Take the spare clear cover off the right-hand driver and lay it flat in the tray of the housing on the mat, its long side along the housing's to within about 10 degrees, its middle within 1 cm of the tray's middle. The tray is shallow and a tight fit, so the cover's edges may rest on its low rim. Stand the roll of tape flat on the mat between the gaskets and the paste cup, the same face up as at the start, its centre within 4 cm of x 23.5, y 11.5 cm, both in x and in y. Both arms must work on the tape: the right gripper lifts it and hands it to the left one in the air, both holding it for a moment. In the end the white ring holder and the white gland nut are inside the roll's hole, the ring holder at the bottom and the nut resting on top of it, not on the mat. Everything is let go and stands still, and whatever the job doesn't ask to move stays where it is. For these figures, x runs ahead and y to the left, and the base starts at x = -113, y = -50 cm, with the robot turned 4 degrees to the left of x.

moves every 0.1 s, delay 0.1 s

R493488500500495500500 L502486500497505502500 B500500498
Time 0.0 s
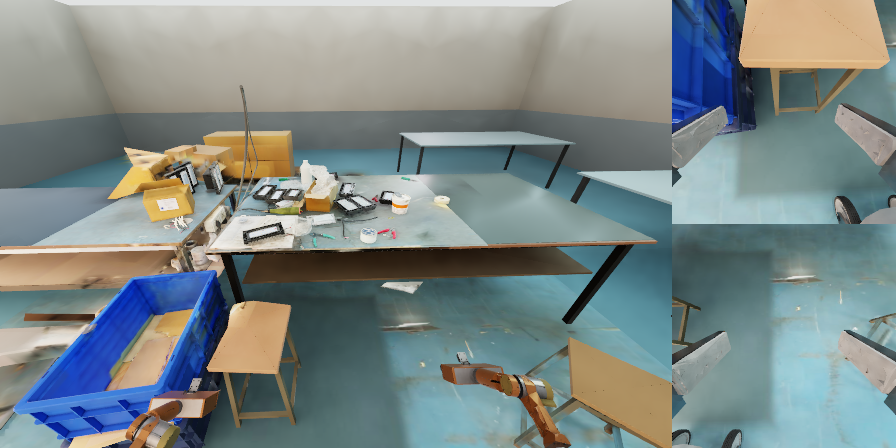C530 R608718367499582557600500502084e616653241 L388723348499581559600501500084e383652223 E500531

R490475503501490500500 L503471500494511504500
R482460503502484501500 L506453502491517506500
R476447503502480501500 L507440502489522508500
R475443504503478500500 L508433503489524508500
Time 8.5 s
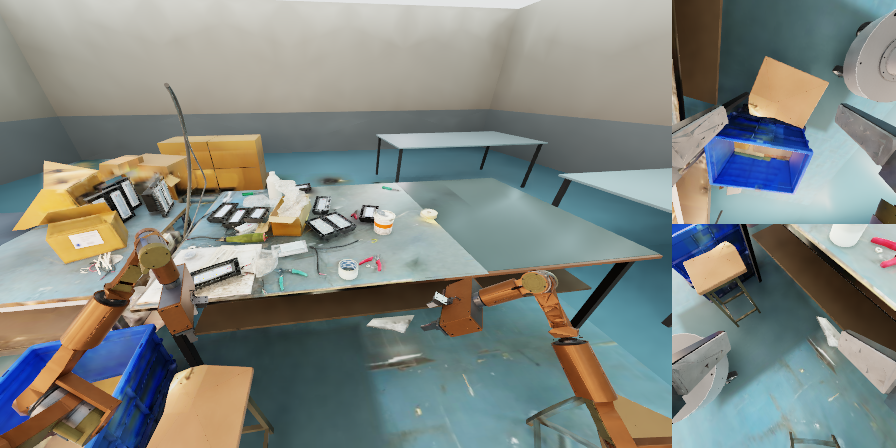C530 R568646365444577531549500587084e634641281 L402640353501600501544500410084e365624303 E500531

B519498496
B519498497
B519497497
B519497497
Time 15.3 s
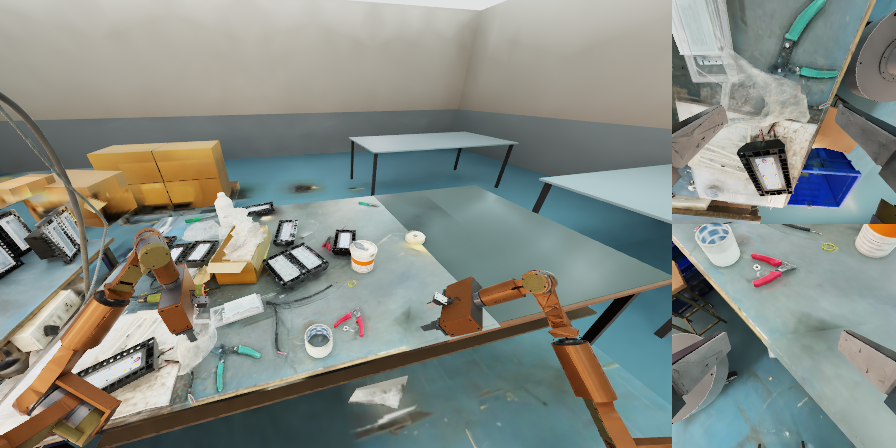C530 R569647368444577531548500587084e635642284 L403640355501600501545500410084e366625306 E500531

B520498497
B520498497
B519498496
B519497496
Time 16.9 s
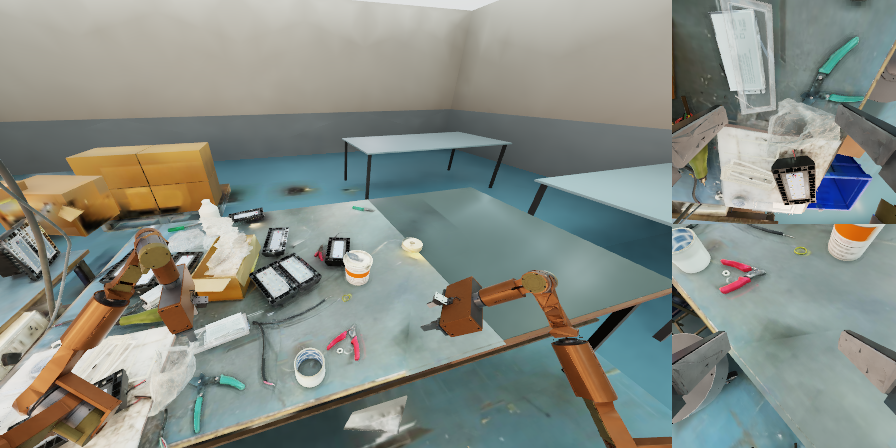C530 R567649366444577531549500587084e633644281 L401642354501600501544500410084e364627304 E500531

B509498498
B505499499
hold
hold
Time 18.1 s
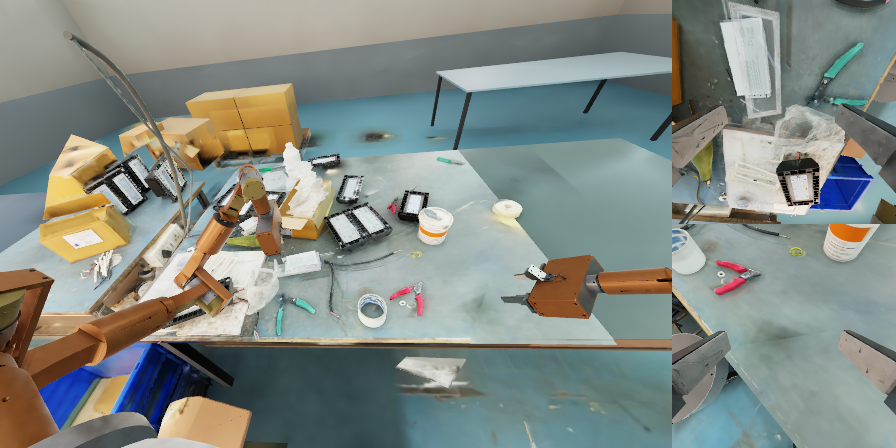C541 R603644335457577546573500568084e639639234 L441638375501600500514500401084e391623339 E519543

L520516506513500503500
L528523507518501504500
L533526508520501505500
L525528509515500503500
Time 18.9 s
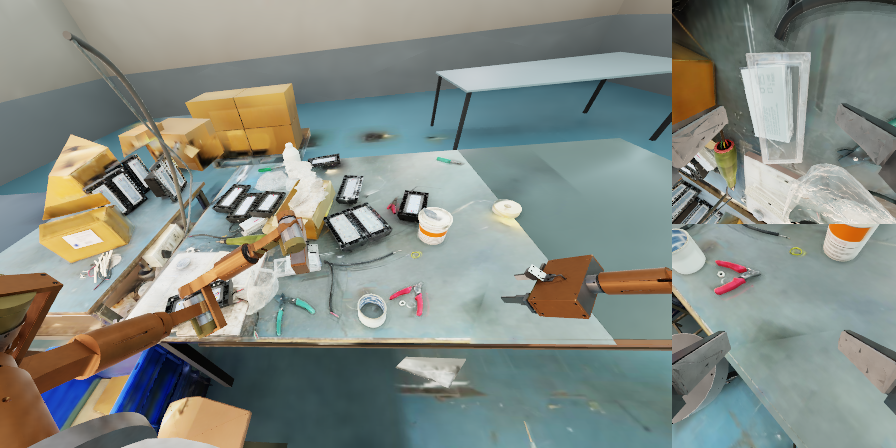C541 R603644335457577546573500568084e639639234 L457657383494594534513535407084e392629333 E519543

L499503500
L500500500
hold
L499510505501500501500
L498520510
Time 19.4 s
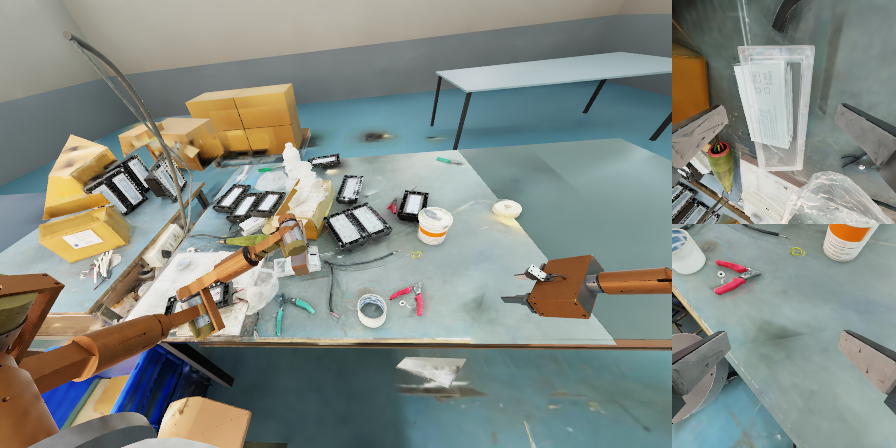C541 R603644335457577546573500568084e639639234 L457660384494593535512536407084e390629331 E519543

L497520509501500500500
L497516507
L498514505
L499512505
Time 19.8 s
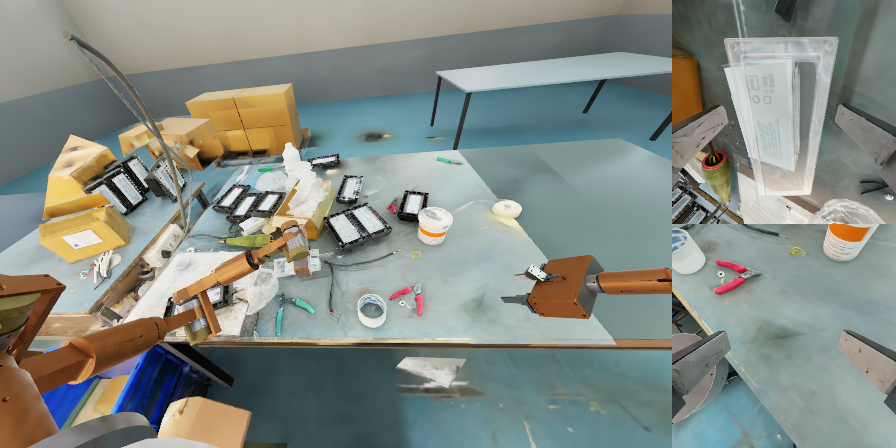C541 R603644335457577546573500568084e639639234 L456667387494593536512536408084e389630330 E519543

L500507503
hold
L499500500500500501477
L499500500500500501477
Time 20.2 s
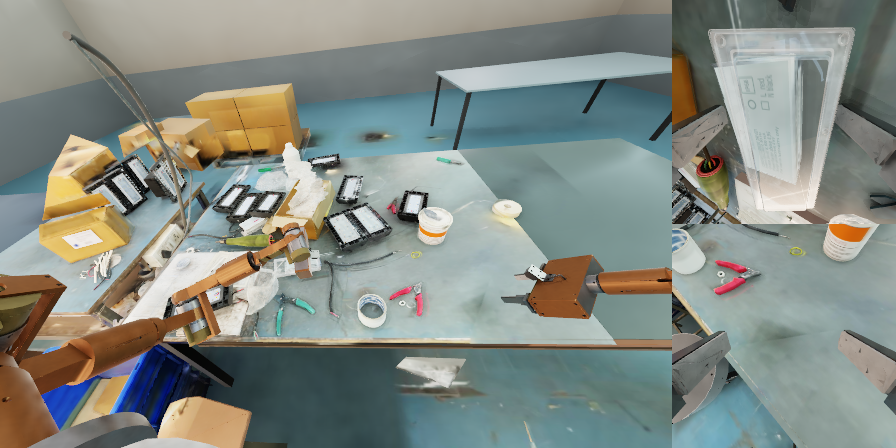C541 R603644335457577546573500568084e639639234 L456669388493593536512536408069e388630330 E519543

L500500500500500500492
L500500500500500500492
L500500500500500500492
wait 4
L500487502
L501475504
L501458509
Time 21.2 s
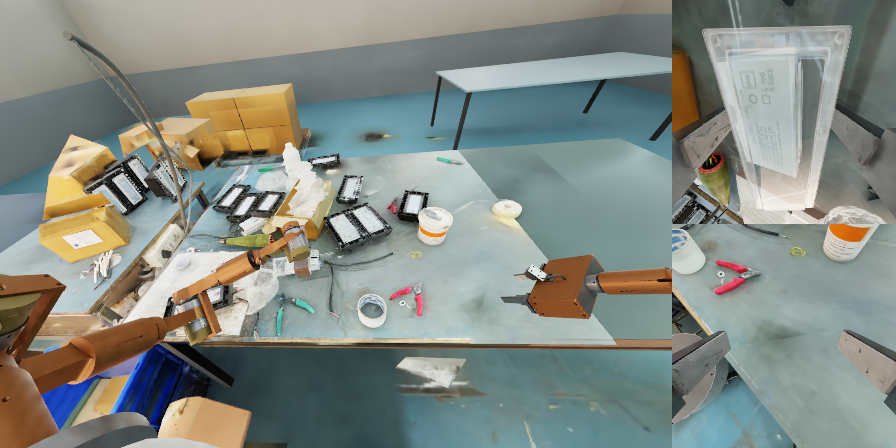C541 R603644335457577546573500568084e639639234 L455665388492593536512536408069e390628332 E519543

L501446513
L484450505499498498490
L466457494497497497490
L451478482495497497490
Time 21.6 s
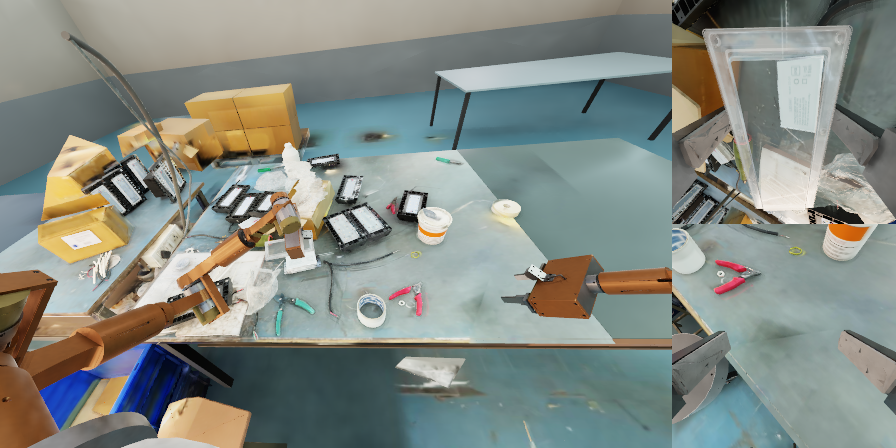C541 R603644335457577546573500568084e639639234 L448644390494594533515534407069e388624337 E519543

L442495474493497497490
L439502470493496497490
L439502471493496497490
L438503471493496497490
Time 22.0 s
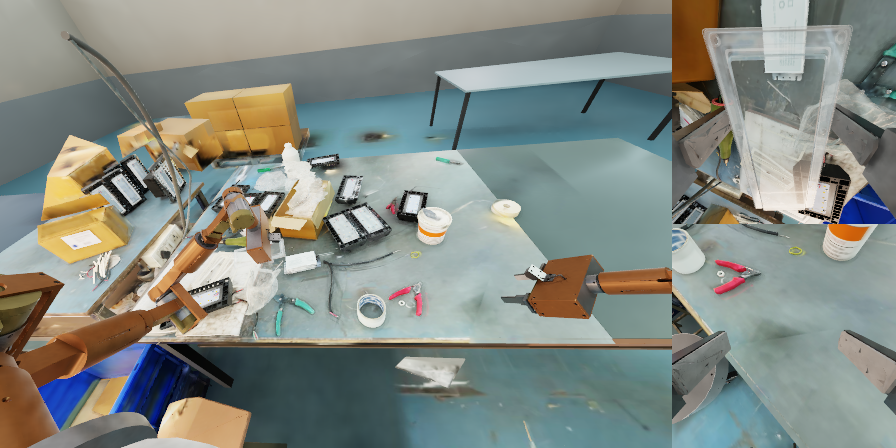C541 R603644335457577546573500568084e639639234 L420643376498598522522522405069e367626327 E519543

L438502470493496497490
L438502470493496497490
L439502470493496497490
L440502470493496497490
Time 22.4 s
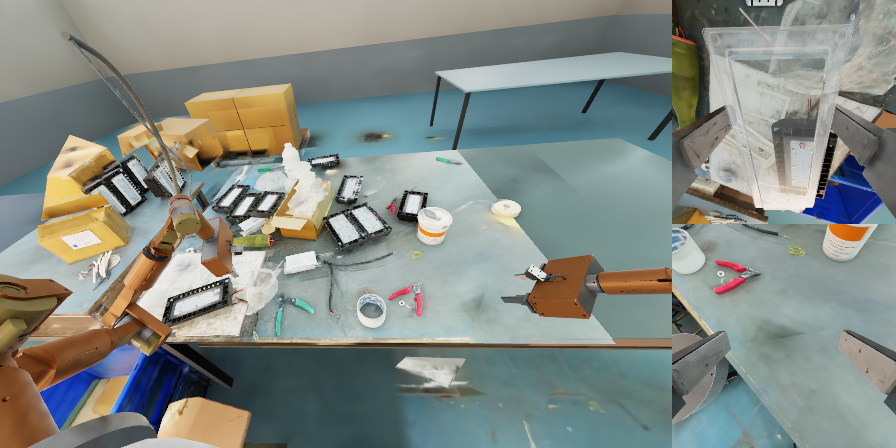C541 R603644335457577546573500568084e639639234 L397643365502599513528512405069e350626313 E519543

L440503471493496497490
L452510474495497498490
L465516477496498498490
L481520483497499499490
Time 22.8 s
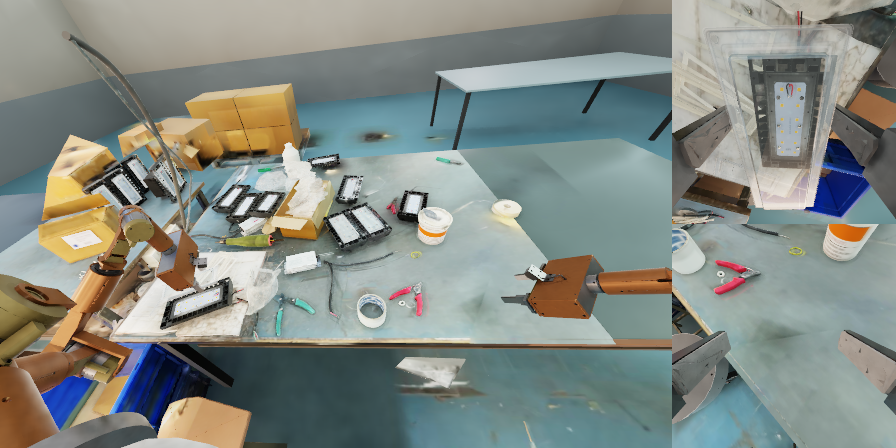C541 R603644335457577546573500568084e639639235 L375648353506600505532503405069e336625295 E519543

L492522489
L498513494
L499504498
hold
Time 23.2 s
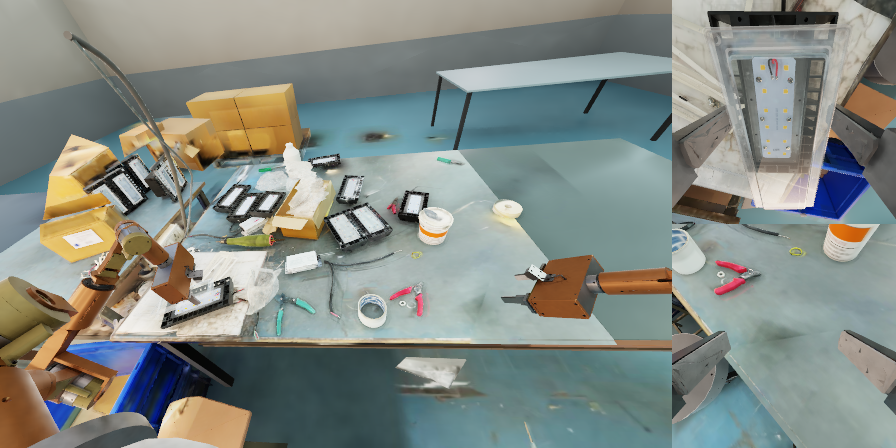C541 R603644335457577546573500568084e639639234 L374652351506600504532502405069e334626288 E519543

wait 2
L502509503
L504519507499502500490
L503519505498503500490
L502515503
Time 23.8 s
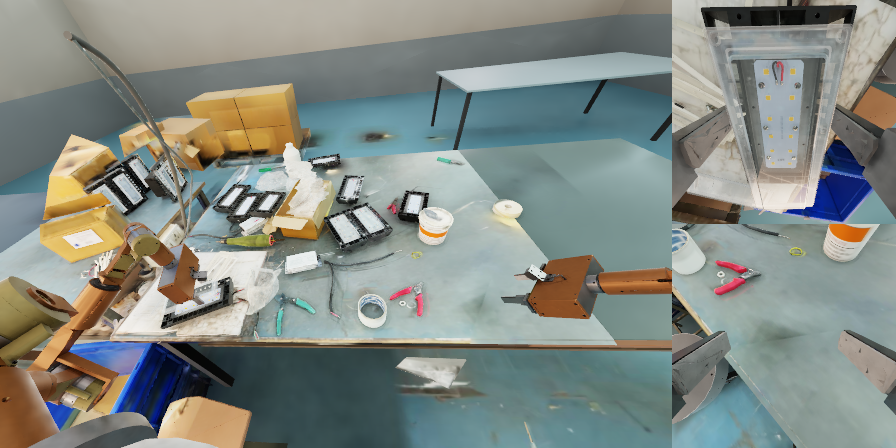C541 R603644335457577546573500568084e639639234 L375658354506600503530501404069e335626288 E519543

L501513502
L500511500
L500506499
hold
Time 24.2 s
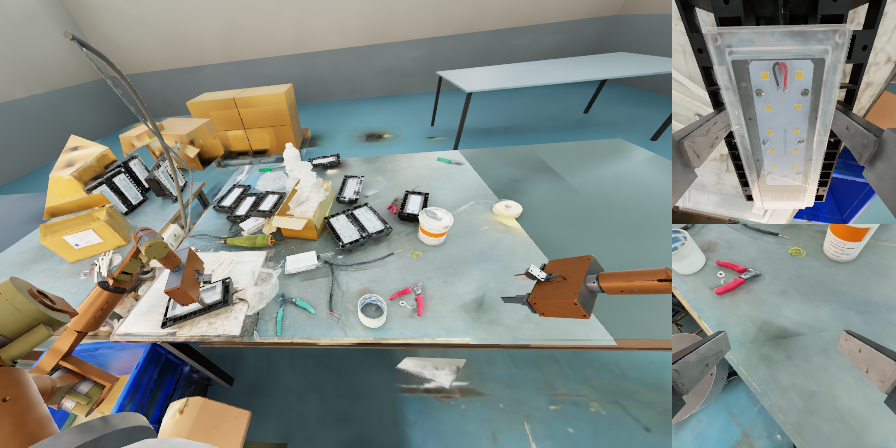C541 R603644335457577546573500568084e639639234 L375662354506600503529501404069e335627286 E519543

hold
hold
L500500500500500500514
L500500500500500500512
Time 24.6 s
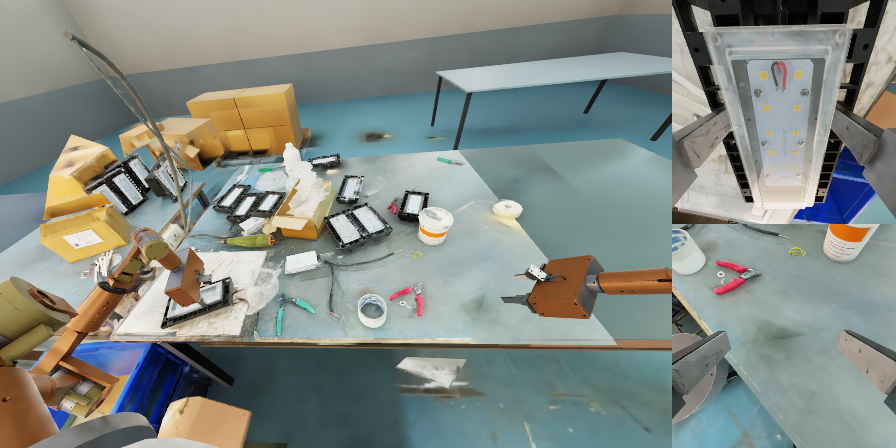C541 R603644335457577546573500568084e639639234 L375662354506600503529501404077e335627286 E519543

hold
hold
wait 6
L499486501
L499472502
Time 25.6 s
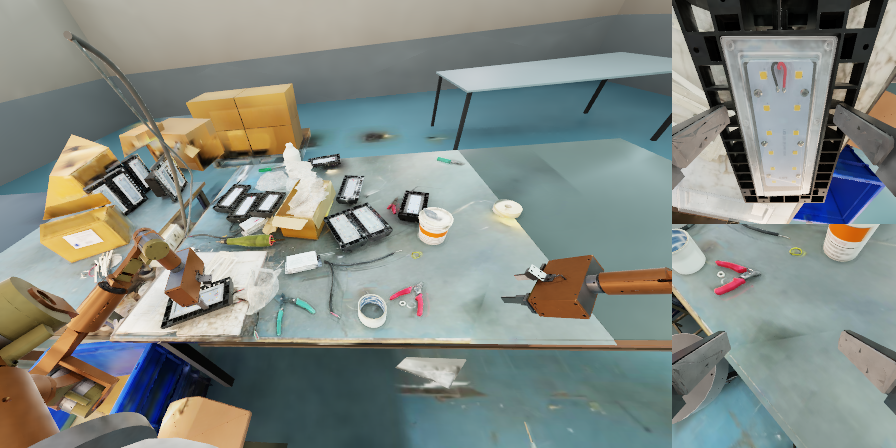C541 R603644335457577546573500568084e639639234 L375661353506600501529500404081e335626288 E519543

L486470517500492500489
L472474531500484501489
L462486542500479501500
L457498549499476501500
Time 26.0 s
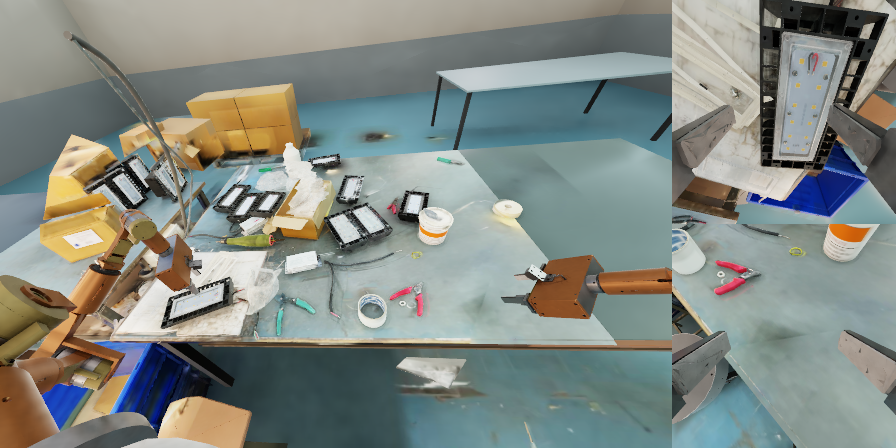C541 R603644335457577546573500568084e639639234 L365651365505600502548500412071e334622298 E519543

L456501551499474501500
L456500551500474500500
L456500550500475500500
L456500550499475501500
